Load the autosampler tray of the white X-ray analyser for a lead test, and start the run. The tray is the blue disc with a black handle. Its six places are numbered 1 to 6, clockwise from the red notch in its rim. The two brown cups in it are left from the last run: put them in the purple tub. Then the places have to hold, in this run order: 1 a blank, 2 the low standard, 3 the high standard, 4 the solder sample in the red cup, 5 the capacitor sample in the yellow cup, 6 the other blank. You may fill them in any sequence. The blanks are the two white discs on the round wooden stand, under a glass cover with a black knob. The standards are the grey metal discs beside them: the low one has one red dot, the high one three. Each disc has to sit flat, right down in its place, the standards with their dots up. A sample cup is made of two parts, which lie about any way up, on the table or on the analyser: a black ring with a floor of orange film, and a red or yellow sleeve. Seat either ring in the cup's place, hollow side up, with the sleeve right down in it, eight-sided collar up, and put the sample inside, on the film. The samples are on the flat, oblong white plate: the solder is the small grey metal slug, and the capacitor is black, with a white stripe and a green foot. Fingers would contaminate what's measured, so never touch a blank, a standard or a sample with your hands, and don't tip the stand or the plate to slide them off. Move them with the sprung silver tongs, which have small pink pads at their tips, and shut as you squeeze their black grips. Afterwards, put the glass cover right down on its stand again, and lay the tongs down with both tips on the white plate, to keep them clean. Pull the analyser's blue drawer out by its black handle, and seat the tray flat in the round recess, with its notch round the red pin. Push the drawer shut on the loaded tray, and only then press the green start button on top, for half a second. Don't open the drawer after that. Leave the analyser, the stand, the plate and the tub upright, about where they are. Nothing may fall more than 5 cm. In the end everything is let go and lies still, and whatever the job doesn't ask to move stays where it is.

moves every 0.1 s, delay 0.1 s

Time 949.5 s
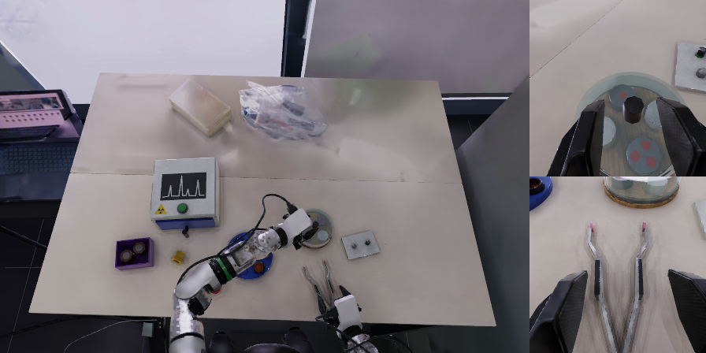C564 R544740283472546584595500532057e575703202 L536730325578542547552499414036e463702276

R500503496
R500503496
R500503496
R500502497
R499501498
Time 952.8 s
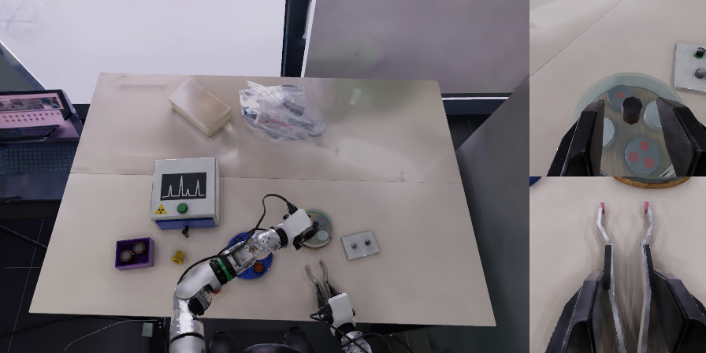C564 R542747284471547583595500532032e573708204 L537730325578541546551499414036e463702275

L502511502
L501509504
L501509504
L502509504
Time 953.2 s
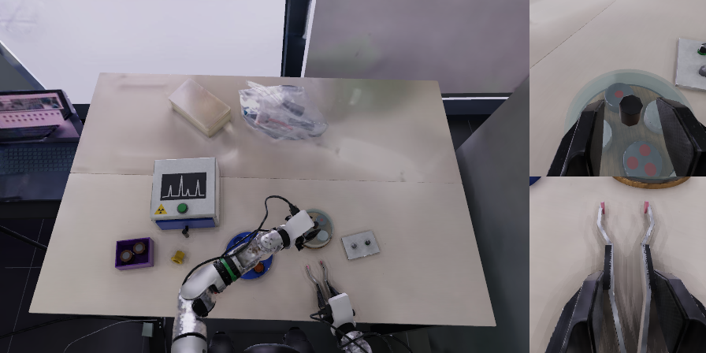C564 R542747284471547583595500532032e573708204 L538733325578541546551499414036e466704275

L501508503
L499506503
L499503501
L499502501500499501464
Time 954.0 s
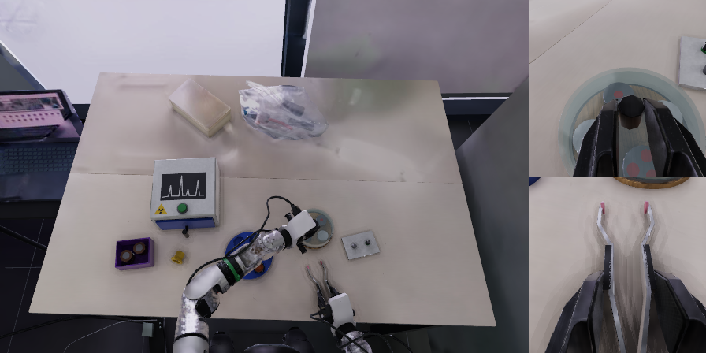C564 R542747284471547583595500532032e573708204 L539735326578541546551499414017e468704275

L499502500500500501484
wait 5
L500499501
L500496501
L500492502
L501488502
R501491502499500499500 L501483502
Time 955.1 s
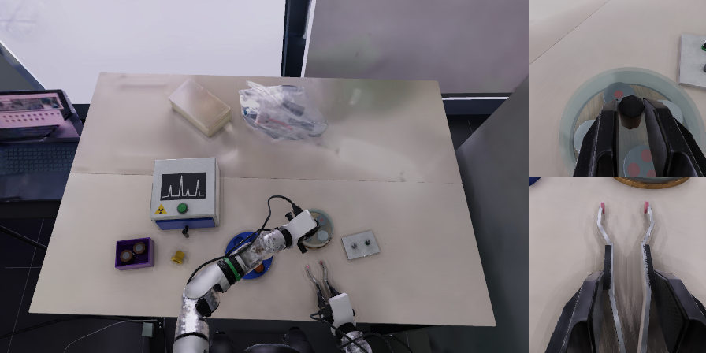C564 R542747284471547583595500532032e573707205 L539735326578543546551501414017e468703275

R502483504497500499500 L501478502
R509476513491497496500 L501470503500499496490
R514475522486495494500 L503464503501499496490
R517478524483495493500 L494461496501499496490
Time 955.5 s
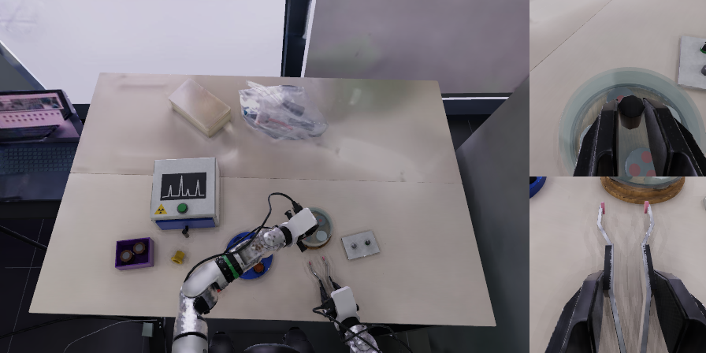C564 R544741288471553580594498535032e578705210 L538731326576545546551501414017e466701276

R517484521481496495500 L484461491501498496490
R516491515484498496500 L483465490501499495490
R516496516485499496500 L482473484500500495490
R514498519486499496500 L476479482500499495490
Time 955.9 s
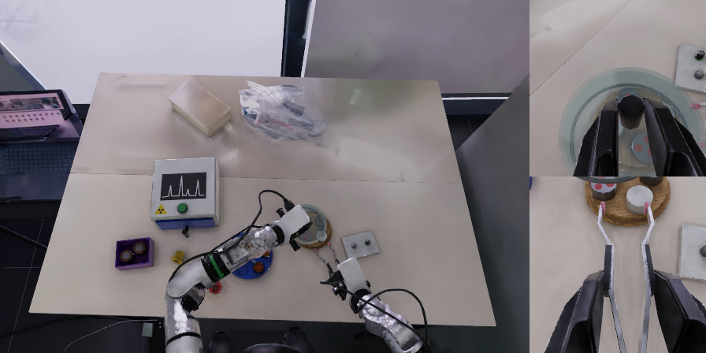C564 R549734296469568567590499543032e586698227 L532722324575545548553502415017e458698276

R514499522486498495500 L470481482501498495490
R511503511489500497500 L472481481502498495490
R509505503494501498500 L471482481502498495490
R505504499498502499500 L471483482502498495490e471502477
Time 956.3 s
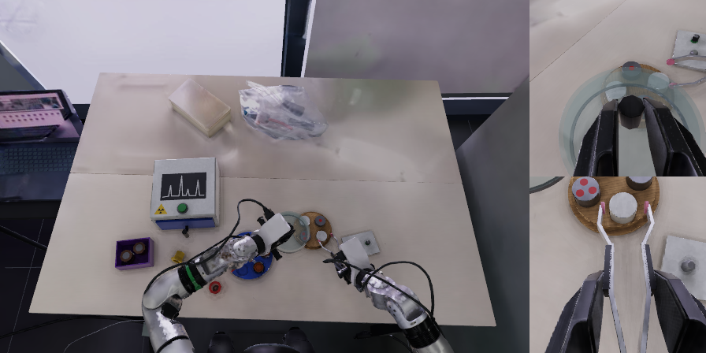C564 R551733302470577557589501546032e586694239 L519721318573546550556501417017e446698271

R505498503 L471483483502498495490e472500474
R504497504 L470482484503498495490
R503496504 L469481485503498496490
R503496504 L470482483503498495490
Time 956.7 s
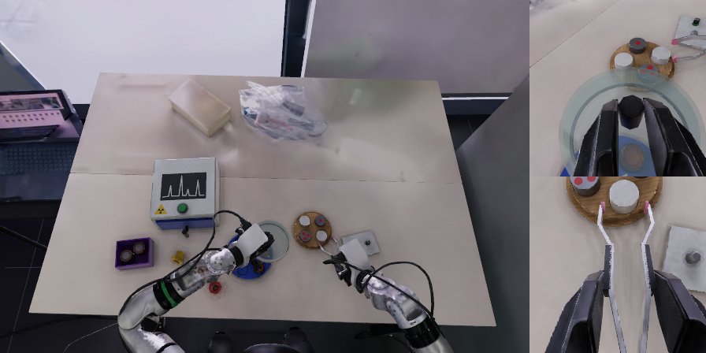C564 R552734301471578555589501545032e586694238 L506721312571547553560500420017e435697261

R503497503 L471481483503498495490
R502498502 L471482484504498495490
L472482485504499495490
L471482485504499495490
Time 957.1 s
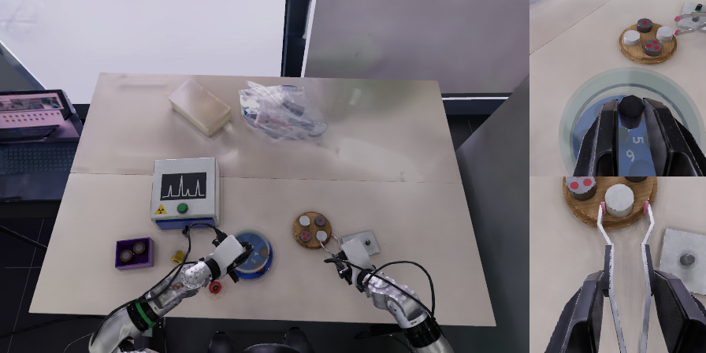C564 R552734302472578556589500545032e586693238 L492720305569547555563500422017e427690249

L471481486505499495490
L471480487505498495490
L472478488506499495490
L474475491508499494490e524431509
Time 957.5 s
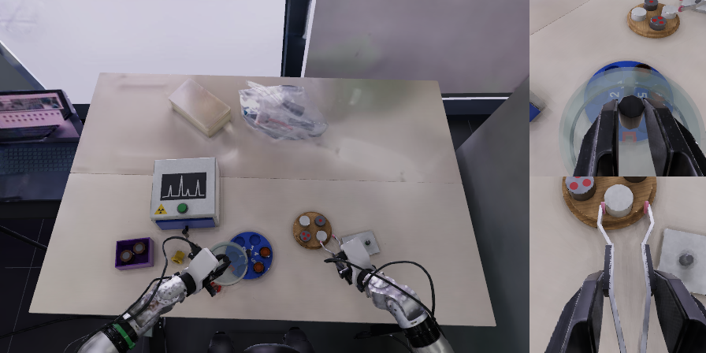C564 R553734302472578556590500545032e586693238 L478721298566550556566498425017e424675238

L474474494509498493490
L467481492507495492490
L460494487502494497490
L458497485501494498490
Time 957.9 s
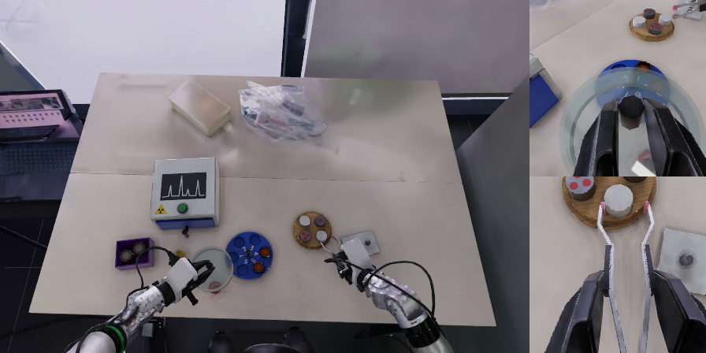C564 R553734302472578556590500545032e586693238 L469715293569543559565499424017e430658240

L458498484501494499490
L457500484501494500490
L458509484500495501490
L460515486501495501490
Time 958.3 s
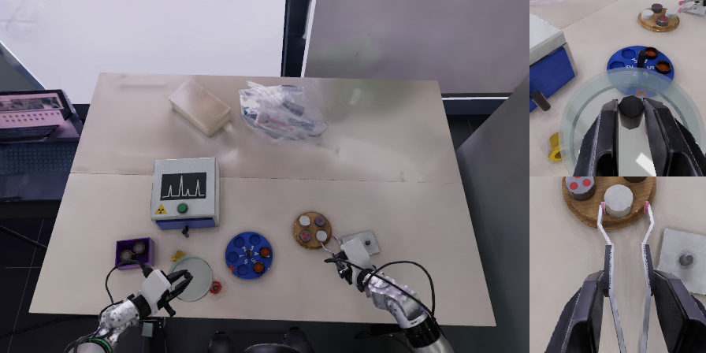C564 R553734302472578556590500545032e586693238 L457715288567541562568498427017e430658238

L464518487500495501490
L474511492501496503490
L484512496501498503490
L491516499
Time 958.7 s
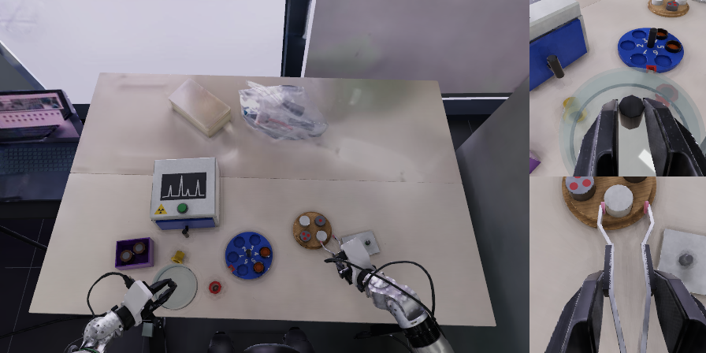C564 R553734302472578556590500545032e586693238 L448720284565540564571497430017e427664237

L493518499
L493515499
L493512499500499503490
L494510499
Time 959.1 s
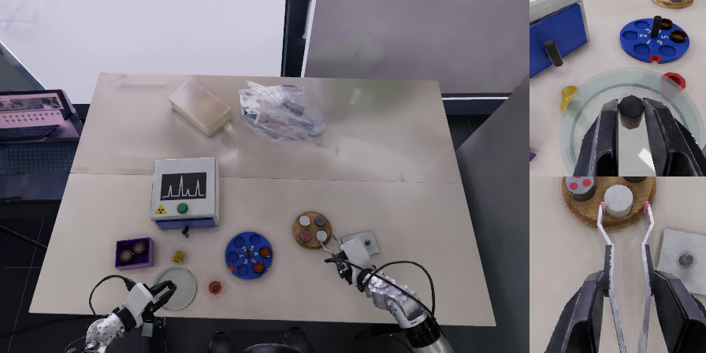C564 R553734302472578556590500545032e586693238 L447726284565540565571497430017e425669236

L495508499
L495508499
L495508500
L495507500
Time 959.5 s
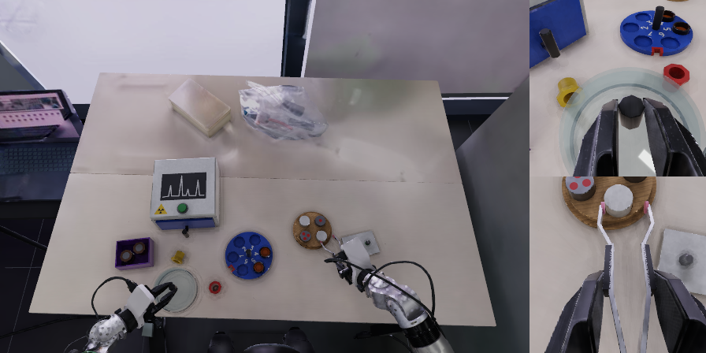C564 R553734302472578556590500545032e586693238 L447730284565541565572497430017e424672235

L495503500
L495500500
L495499500
L495499500
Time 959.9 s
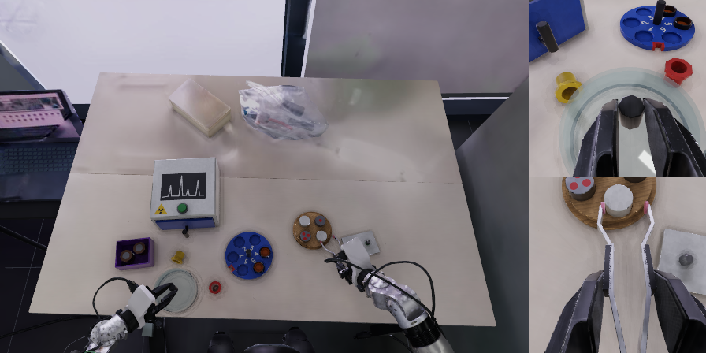C564 R553734302472578556590500544032e586693238 L446731284565541564572497430017e423673235

L496499500
L496499501
L497498501
L497498501
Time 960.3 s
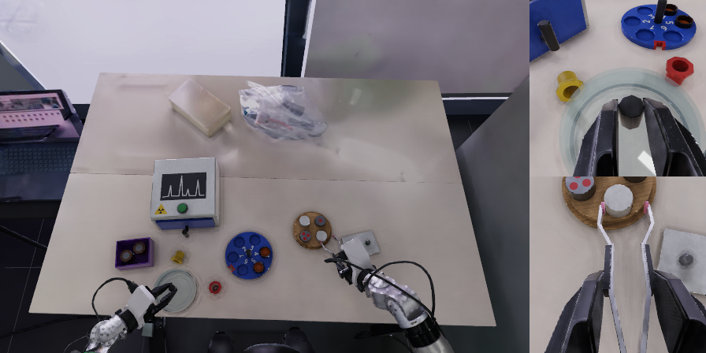C564 R553734302472578556590500544032e586693238 L446731284564541565572498430017e423673235

hold
hold
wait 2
R497503502
R495506504
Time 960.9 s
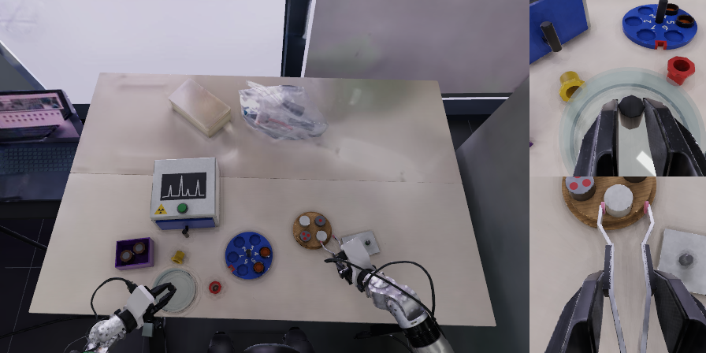C564 R553734302472578556590500544032e586694239 L445731284564541565572499430017e423673235

R493508504499500501500
R496508502
R497506503
R496506504
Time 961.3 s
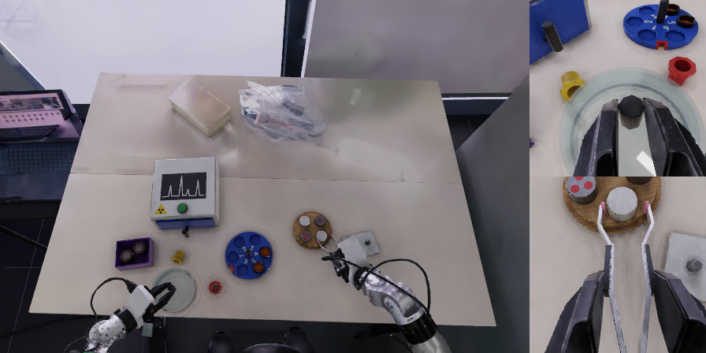C564 R551735303471578556590501544032e585696240 L445731284564541565572499431017e423673235

R495506506
R495506505
R497504503
R498503501
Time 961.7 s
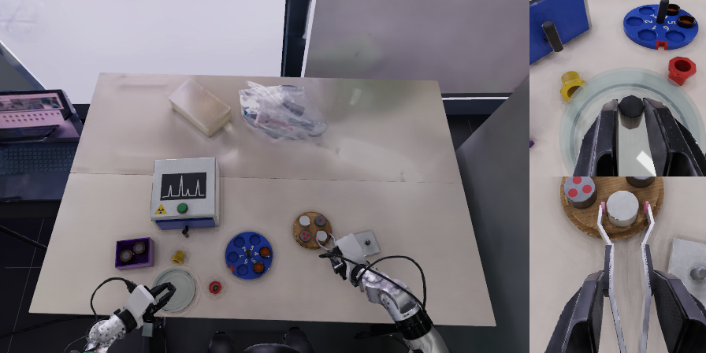C564 R550737305471577556590502544032e585697242 L445731284564541565572499431017e423673235

R499502500
hold
R498500500
R497500500
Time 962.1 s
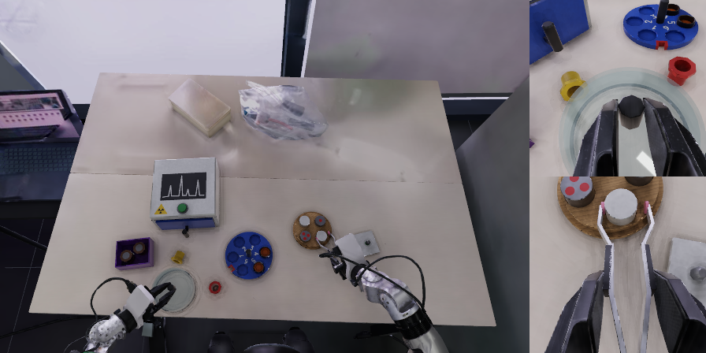C564 R550738305472578556590501544032e584697242 L445731284564541565572499431017e423673235

R498500500
hold
hold
hold
R500500500500499500490
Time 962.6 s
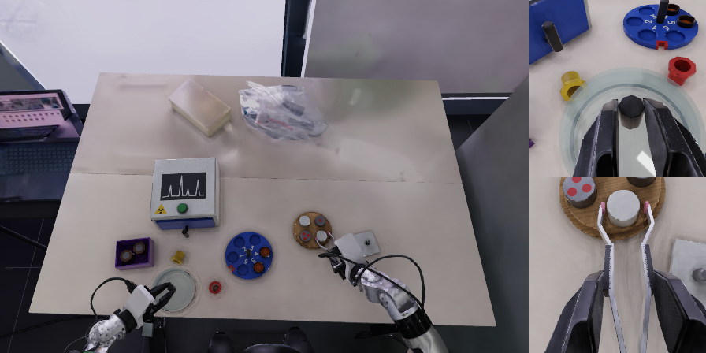C564 R550738305471578556590501544032e584697242 L445731284564541565572499431017e423673235

hold
R500500500500500500492
R500500500500500500492
R500500500500500499492
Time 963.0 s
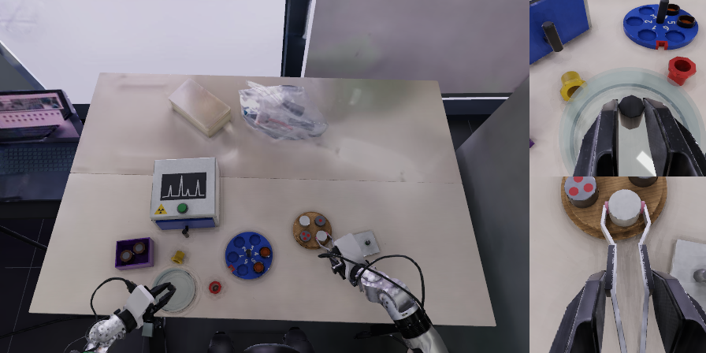C564 R550738305471578556589501545029e584697243 L445731284564541565572499431017e423673235

R500497501
R500495501
R500491500
R500488501
R500483501502500501490
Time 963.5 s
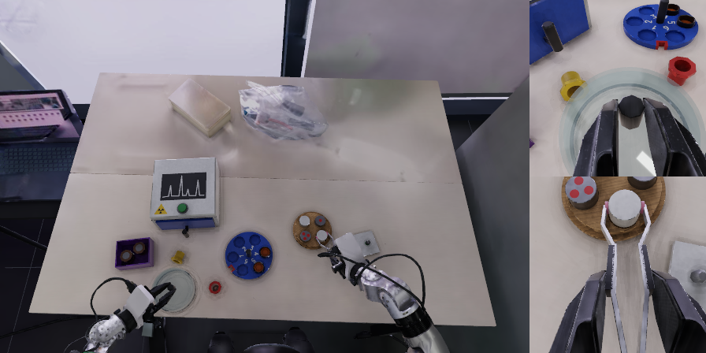C564 R550736305472578555589501545029e584696243 L445731284564541565572499431017e423673235

R499480500503500502490
R499479501509500505490
R499481501513500508490
R497482503518500510490
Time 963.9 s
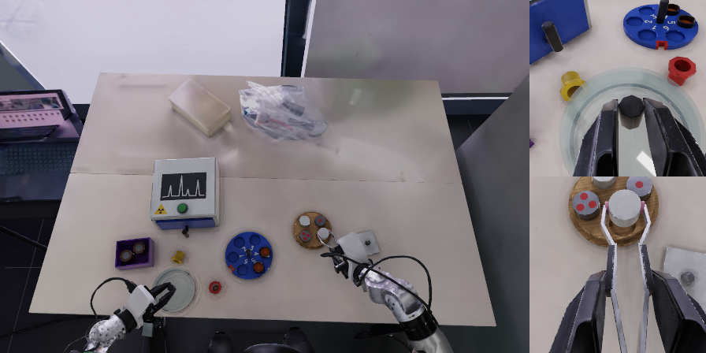C564 R550731305469575559589502545029e585695241 L445731284564541565572499431017e423673235

R497478506522500510490
R483477504523499510490
R472477501523497509490
R462481497517496506490
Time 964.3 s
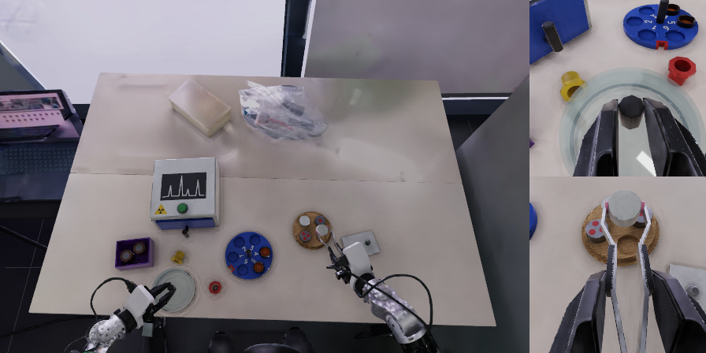C564 R546727305461556573589503545029e585700231 L445731284564541565572499431017e423673235

R461488494511497503490
R459494491505496502490
R459498489503496502490
R458500487501496501490
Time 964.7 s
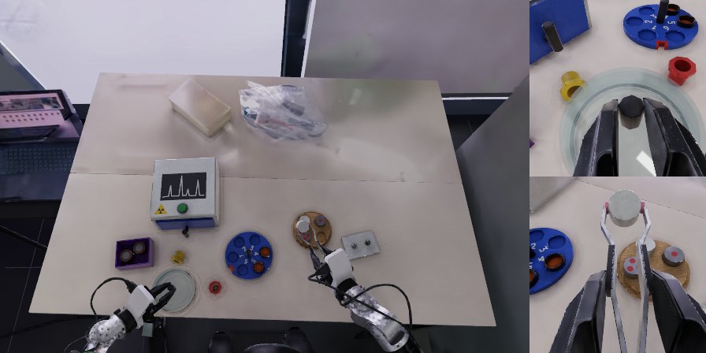C564 R533721304456543579588500548029e582706232 L445731284564541565572499431017e423673235

R458501486500496501490
R458502485499495500490
R458504485498495500490
R459503485499495500490
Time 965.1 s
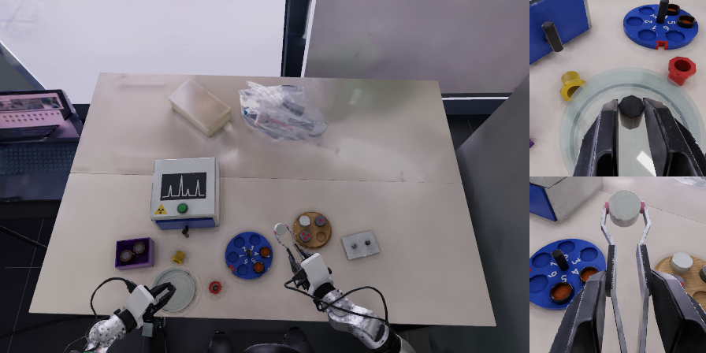C564 R519720302453540579586500551029e576712240 L445731284564541565572499431017e423673235

R458504485499495500490
R458504485499495500490
R459504485499495500490
R461510486496496497490
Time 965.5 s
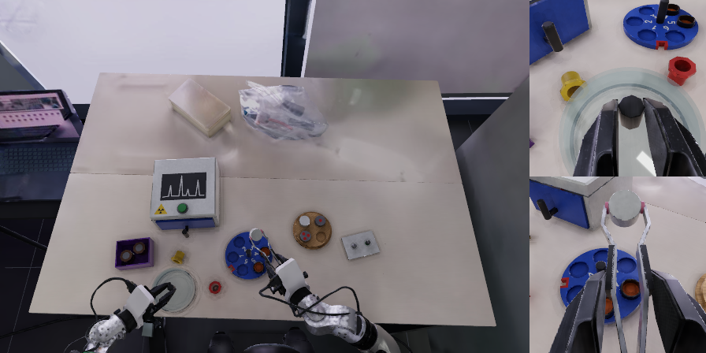C564 R504719298448539576583501556029e566718248 L445731284564541565572499431017e423673235

R461515487494496494490
R464517487493495494490
R476525488489496492490
R486528491488497490490
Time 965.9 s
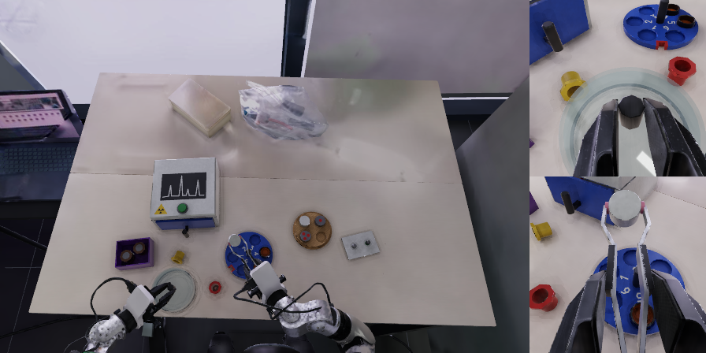C564 R492723296448545573581500558029e554721254 L445731284564541565572499431017e423673235

R491524492489497491490
R494520492491497494490
R496517492493498496490
R496514493494498497490
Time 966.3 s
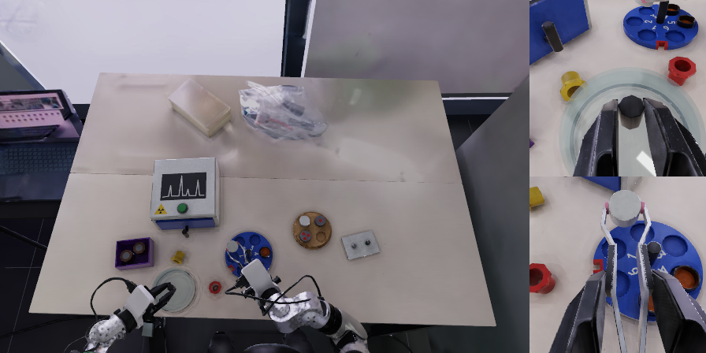C564 R491731295453559566581499558029e551721256 L445731284564541565572499431017e423673235

R496511492495498497490
R495509492496497498490
R495508493496497499490
R495508493497497499490
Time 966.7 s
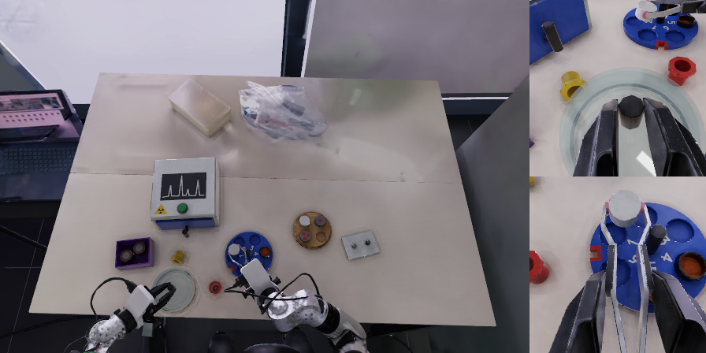C564 R491735294456564563581499558029e550721256 L445731284564541565572499431017e423673235

R495509493496498498490
R495506493497498499490
R495503494
R495500494500497501490
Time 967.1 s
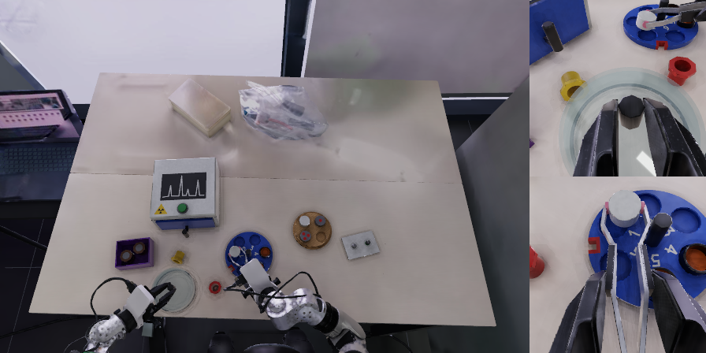C564 R492737294457567561581499558029e550721256 L445731284564541565572499431017e423673235

R495500494
R495499495
R495498495
R496499496
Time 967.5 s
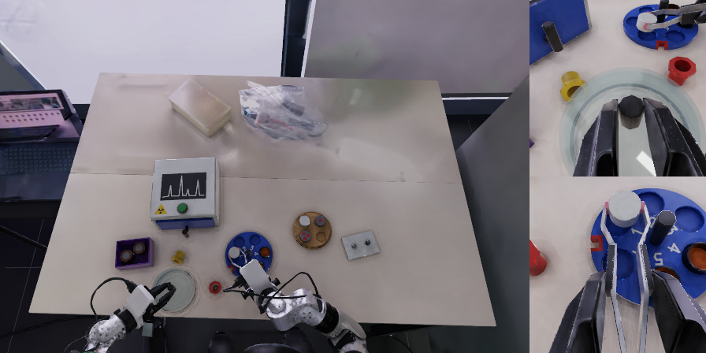C564 R491738293456567560581500559029e550721255 L445731284564541565572499431017e423673235

R497499497
R498500498
hold
hold
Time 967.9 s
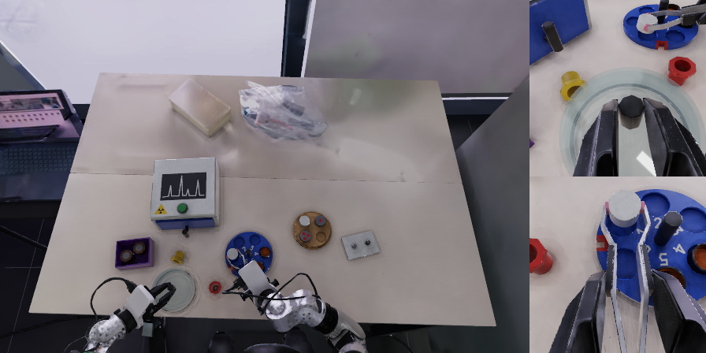C564 R490737293455567560580500560029e550721255 L445731284564541565572499431017e423673235

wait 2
R500503499
R500505498
R500506498
R501506498
R502507498
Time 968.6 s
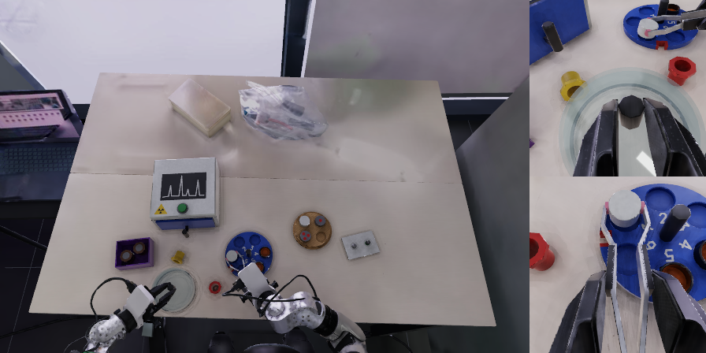C564 R490739292455567559580500560029e550722254 L445731284564541565572499431017e423673235

R502505499
R502502500
R501501500
hold
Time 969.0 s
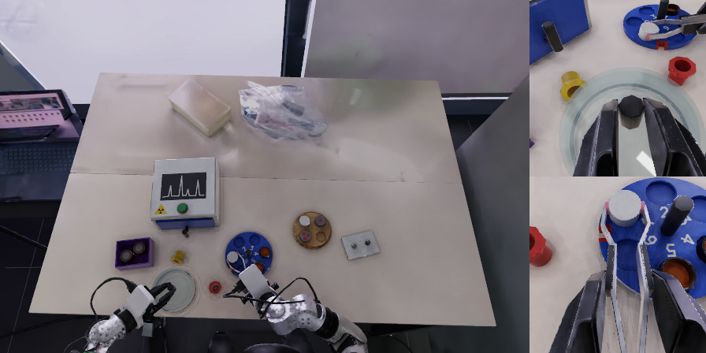C564 R490740291455566560580500560029e551722253 L445731284564541565572499431017e423673235

hold
R501501500500500499509
hold
hold
hold
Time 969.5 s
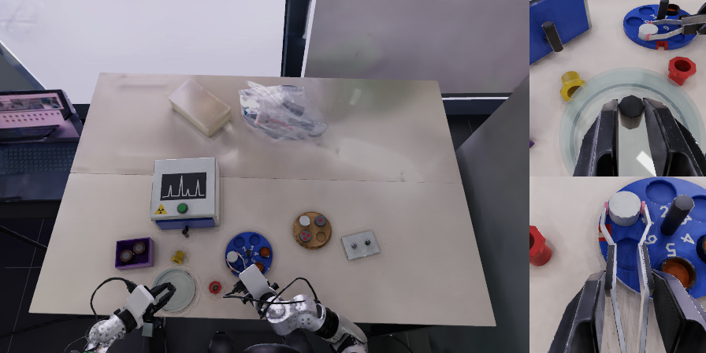C564 R490741291455566560580500560030e551722253 L445731284564541565572499431017e423673235

hold
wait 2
R503491497
R505482493501500501500
R504462494506500506500
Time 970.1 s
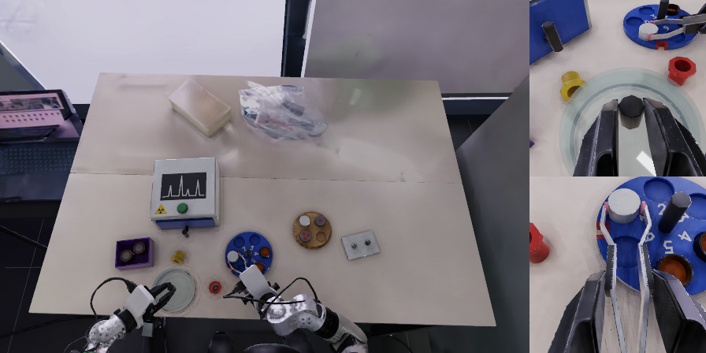C564 R491740291456567560580499560030e551722253 L445731284564541565572499431017e423673235

R502447496511500510500
R513453501511500510500
R526466504509501508500
R532477507507502507500
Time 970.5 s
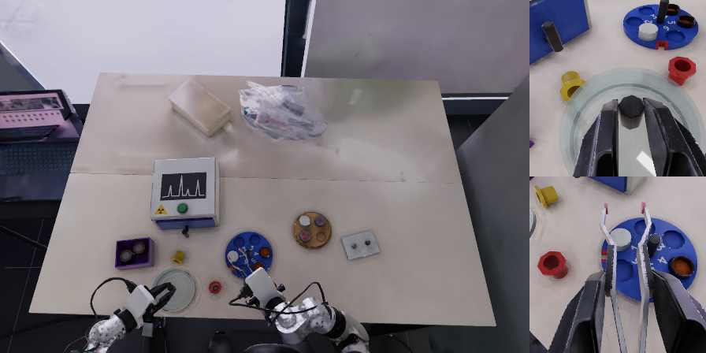C564 R495725290451556567580499560030e553721254 L445731284564541565572499431017e423673235

R532487507505501506500
R535497509503501504500
R539502512502502502500
R526499510502502502500
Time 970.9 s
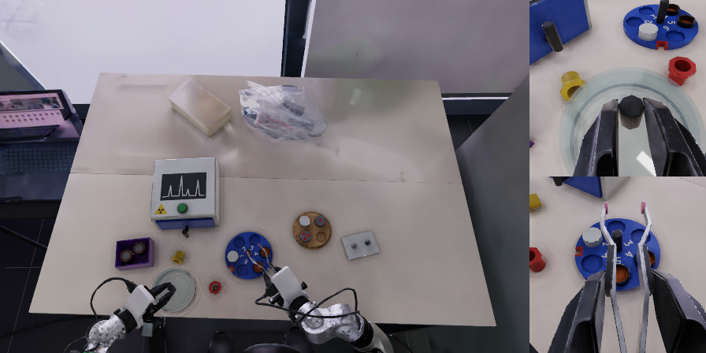C564 R507723291449552569581501559030e565719247 L445731284564541565572499431017e423673235

R526499510503502502500
R531502511502502502500
R542506514502504501500
R529500512503503501500
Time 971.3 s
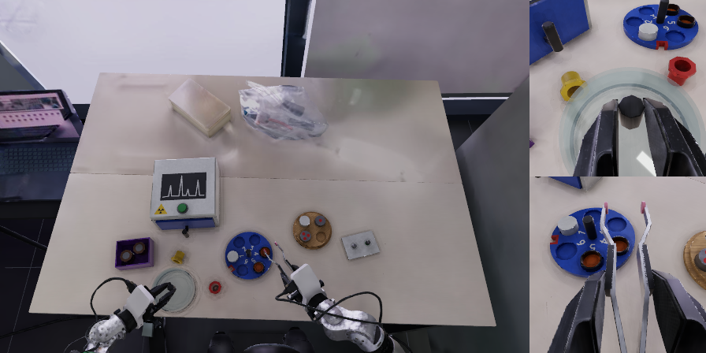C564 R517726293449551569581502558030e573716238 L445731284564541565572499431017e423673235

R529501512503503501500
R533503512
R543507514501504500500
R531501512502503500500
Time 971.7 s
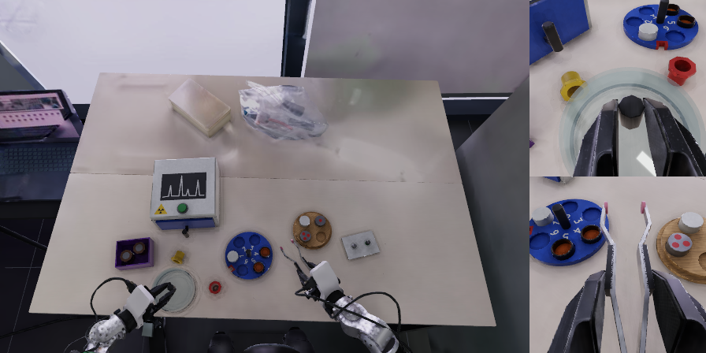C564 R528728296450551570583504556030e578712230 L445731284564541565572499431017e423673235

R528502511501502498500
R526505509498502497500
R529508508497502496500
R524506507497502497500
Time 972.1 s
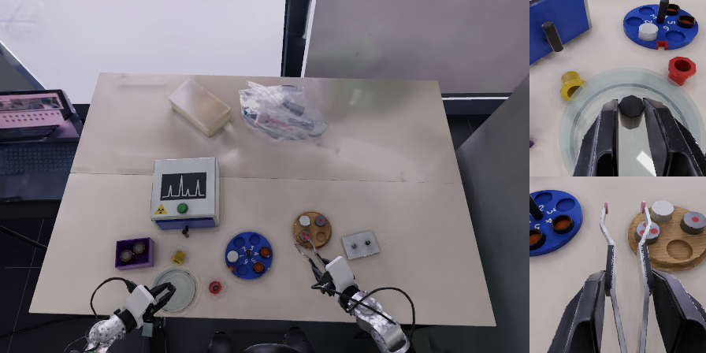C564 R537730298452553570583504555030e580708227 L445731284564541565572499431017e423673235

R522504507498502497500
R515502505
R510503505498502497500
R505504505497502496500
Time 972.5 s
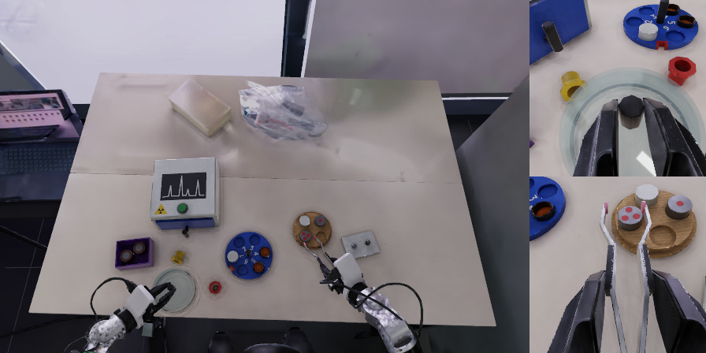C564 R542733299453556568584504554030e582706227 L445731284564541565572499431017e423673235

R504507505495501495500
R503510502494501496500
R504510502494501496500
R503510502494501496500
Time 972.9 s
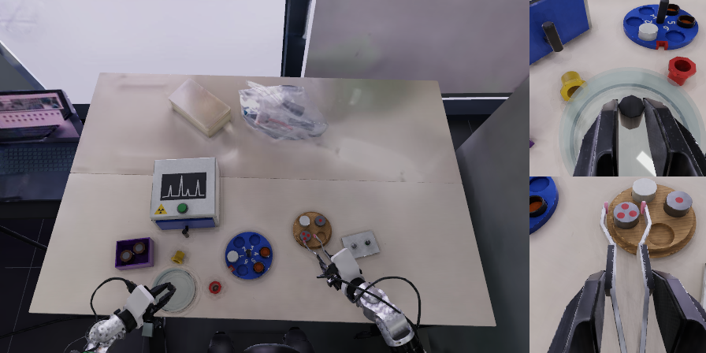C564 R542734301456561565584503554030e582706231 L445731284564541565572499431017e423673235

R503506502496501497500
R504504501498502498500
R504501500
R504499501
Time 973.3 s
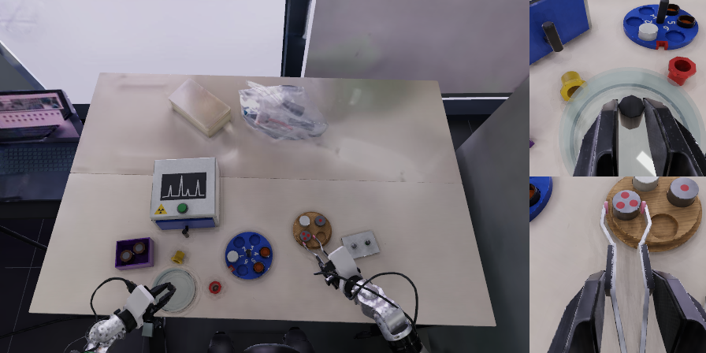C564 R542737301458565563584503554030e582706234 L445731284564541565572499431017e423673235

R503499501
R503499501
R503499501
R503499501
R502499501
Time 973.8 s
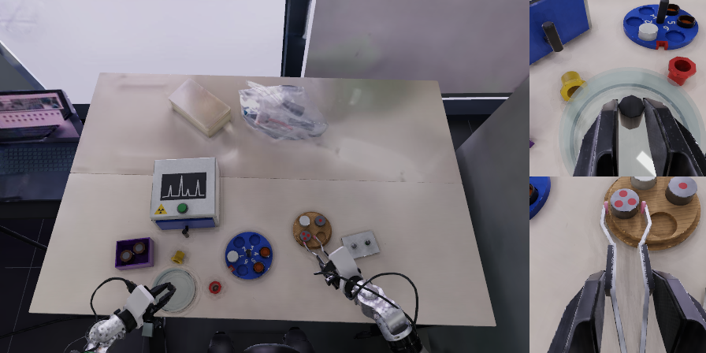C564 R542737301458566563585503553030e582706234 L445731284564541565572499431017e423673235

hold
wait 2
R498503503
R496506505
R494508505
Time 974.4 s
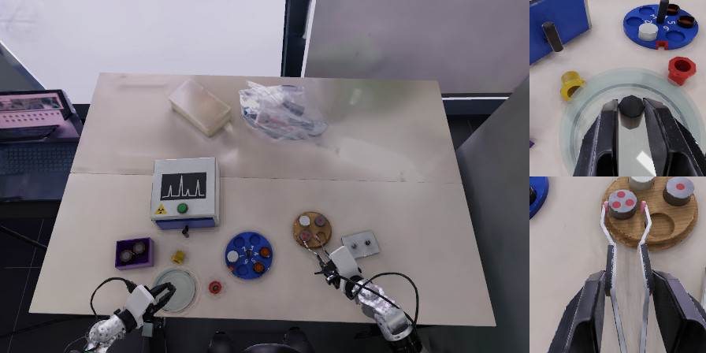C564 R542737302459565563585503553030e581707234 L445731284564541565572499431017e423673235

R495507503
R496506503500499499500
R496506504
R495506505
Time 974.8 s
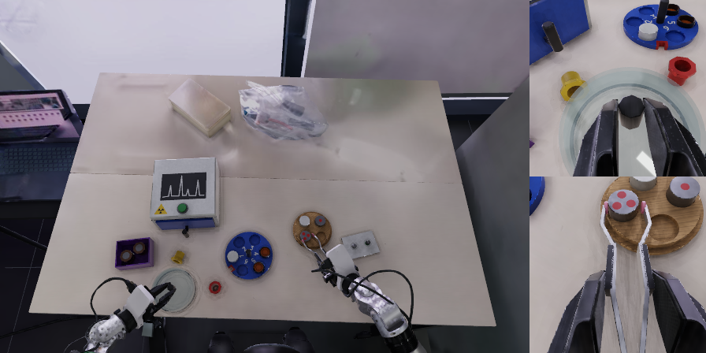C564 R541739303459566563585502553030e580708235 L445731284564541565572499431017e423673235

R494506505
R496505503
R497503501
R498501500
